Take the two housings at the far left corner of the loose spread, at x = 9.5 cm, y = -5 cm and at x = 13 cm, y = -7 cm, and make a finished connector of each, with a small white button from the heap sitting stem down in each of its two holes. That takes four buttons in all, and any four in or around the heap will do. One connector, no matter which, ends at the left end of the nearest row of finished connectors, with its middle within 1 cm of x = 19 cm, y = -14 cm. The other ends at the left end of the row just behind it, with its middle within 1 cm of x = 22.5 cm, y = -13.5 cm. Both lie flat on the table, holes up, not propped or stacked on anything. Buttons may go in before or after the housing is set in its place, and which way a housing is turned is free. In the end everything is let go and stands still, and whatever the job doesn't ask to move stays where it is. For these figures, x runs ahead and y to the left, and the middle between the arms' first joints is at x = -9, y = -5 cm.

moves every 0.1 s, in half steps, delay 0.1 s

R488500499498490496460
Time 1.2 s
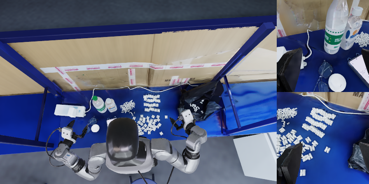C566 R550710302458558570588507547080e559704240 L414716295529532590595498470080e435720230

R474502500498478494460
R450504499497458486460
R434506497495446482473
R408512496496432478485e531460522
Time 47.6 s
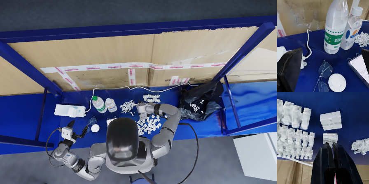C566 R503753337495589546401503484005e543691301 L414716295529532590595498470080e435720230

R494500496511498519496
R494500498505498508496
R496500498
hold
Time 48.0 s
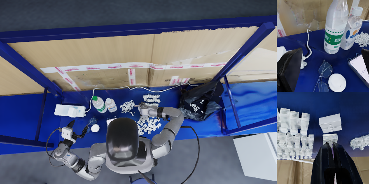C566 R503753337487585552402495483005e547693298 L414716295529532590595498470080e435720230

R498500496
R498500496
hold
hold
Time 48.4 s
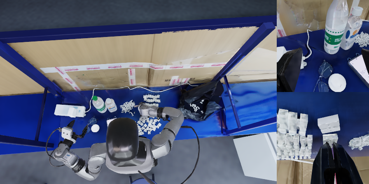C566 R503753337486585552402495482005e547693298 L414716295529532590595498470080e435720230

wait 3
R500498500
R500498500500500500514
R500498500500500500506
hold
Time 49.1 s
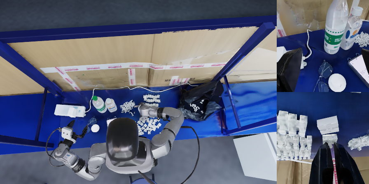C566 R503753336486585551402495482010e547693298 L414716295529532590595498470080e435720230

hold
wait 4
R500496502
R500490502
R500486502
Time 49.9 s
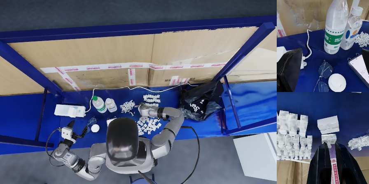C566 R503753337486585551402495482010e547693298 L414716295529532590595498470080e435720230

R498478502
R498476500
R496474498492504503500
R494474496483506507500
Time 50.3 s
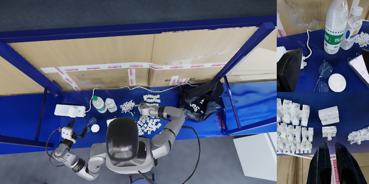C566 R503750337486585551402495482010e548691298 L414716295529532590595498470080e435720230

R495480492465514512500
R495488490453520517500
R493492487440530522500
R491492485434534527500
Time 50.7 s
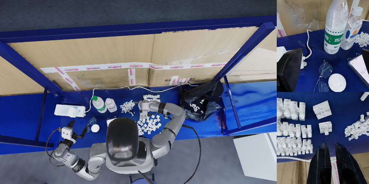C566 R503747336485593535401487494010e547687300 L414716295529532590595498470080e435720230

R485490483432538531500
R485488483434542533500
R483486485437548536500
R483484487441552536500
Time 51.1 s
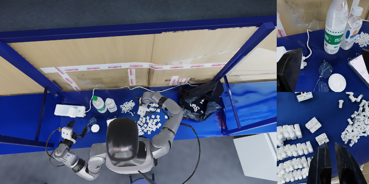C566 R502747332474597501406474525010e544687302 L414716295529532590595498470080e435720230

R483486485445556536500
R481486485447558536500
R479488487451562535500
R481488491456566533500
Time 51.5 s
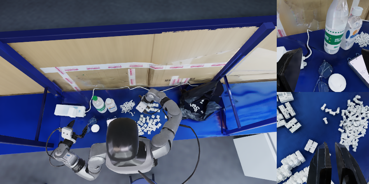C566 R500747327453586483426472562010e545691300 L414716295529532590595498470080e435720230

R481490491460568531500e539528463
R477490488464570532500e539526459
R476488494470574528500
R478486496472574526500
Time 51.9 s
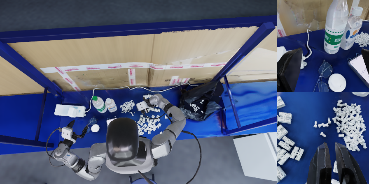C566 R497748323432572488464481591010e551695294 L414716295529532590595498470080e435720230

R479492490474576522500
R481496491477578520500
R483498489481578517500
R485500491481578515500e513534453
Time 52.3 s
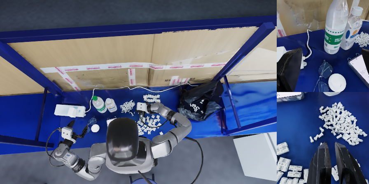C566 R494748320423563513512493599010e557697286 L414716295529532590595498470080e435720230

R489502491483580511500e503544452
R492502493485580507500
R492500493490578503500
R495506492490580501500
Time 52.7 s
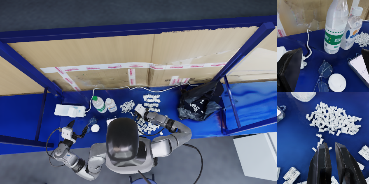C566 R490749318434561544558504581010e557705278 L414716295529532590595498470080e435720230

R497510490490580499500
R501510488490580497500
R505512488490578493500
R505514486491576491500e401560453
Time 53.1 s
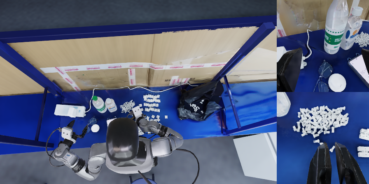C566 R488749318462563568590507543010e547716271 L414716295529532590595498470080e435720230

R507516488491566487500e405546457
R509510493495540490500e445522478 Le500500500
R508504495499514492500e488504501 Le500500500
R499502490e507496511 Le500500500
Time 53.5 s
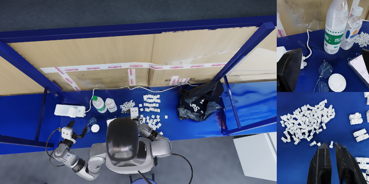C566 R488751319491567574600503509010e533724266 L414716295529532590595498470080e435720230

R487506485496516498500
R485506483496516500500e476506500 Le500500500
R487506485498508500500e488502505 Le500500500
R493512487500504498500
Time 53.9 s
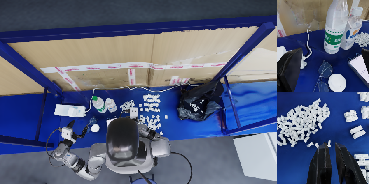C566 R489752319499568574600502500010e532724267 L414716295529532590595498470080e435720230

R485512485e492502499 Le500500500
R483508485e494500502 Le500500500
R487512485498504500500
R485512485
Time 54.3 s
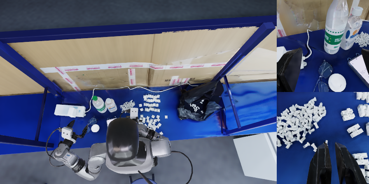C566 R489753319503568574600500496010e532724268 L414716295529532590595498470080e435720230

R485508487
R487502489
R487500489
R485498489
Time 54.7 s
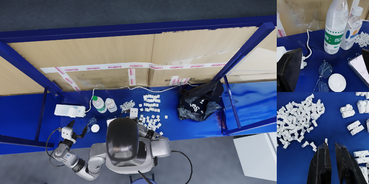C566 R489755318505568573600500493010e531724268 L414716295529532590595498470080e435720230

R485498489500494502500
R489498491
R492498493
R496500496
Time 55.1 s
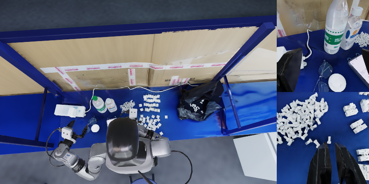C566 R488754317504568573600500495010e530724268 L414716295529532590595498470080e435720230

hold
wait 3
R500502502
R502504504
R504506504
